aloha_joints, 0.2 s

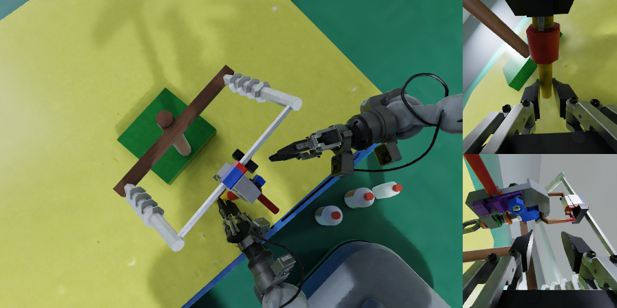R joints 6 27 -73 96 -32 22 49, 495 -55 327, 40 88 26, -11 -24 97, 40. L joints 42 -52 43 -100 -17 21 -45, 519 73 45, 94 -16 -31, -33 -72 -62, 17. Camera 463 91 957, 14 -13 -98, -67 -74 0
[0.729, -0.905, 0.749, -1.738, -0.293, 0.369, -0.782, 0.17, 0.101, 0.472, -1.283, 1.684, -0.552, 0.384, 0.854, 0.40]

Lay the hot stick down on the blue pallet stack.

[0.668, -0.839, 0.802, -1.757, -0.217, 0.402, -0.704, 0.00, 0.101, 0.472, -1.283, 1.684, -0.552, 0.384, 0.854, 0.40]
